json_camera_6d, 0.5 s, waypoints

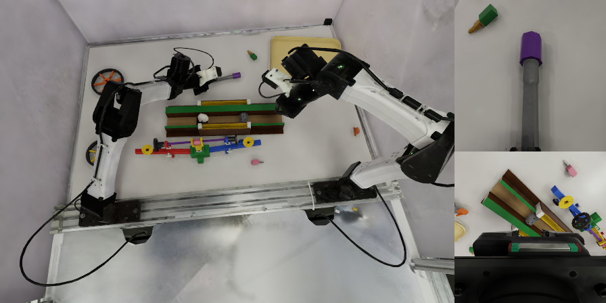R 163 -132 759, -29 14 95, -67 67 -31, 31. L -57 -293 1033, 72 -24 66, 25 97 8, 10. Camera 885, -2 -36 -93
{"right": {"position": [0.163, -0.132, 0.759], "rotation": [0.681, 0.726, 0.097, -0.674, 0.672, -0.307], "gripper": 0.031}, "left": {"position": [-0.057, -0.293, 1.033], "rotation": [0.654, -0.105, -0.749, 0.247, 0.966, 0.080], "gripper": 0.010}}

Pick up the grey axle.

{"right": {"position": [0.163, -0.132, 0.759], "rotation": [0.679, 0.728, 0.097, -0.675, 0.671, -0.306], "gripper": 0.031}, "left": {"position": [-0.054, -0.294, 1.027], "rotation": [0.641, -0.094, -0.762, 0.240, 0.967, 0.082], "gripper": 0.000}}
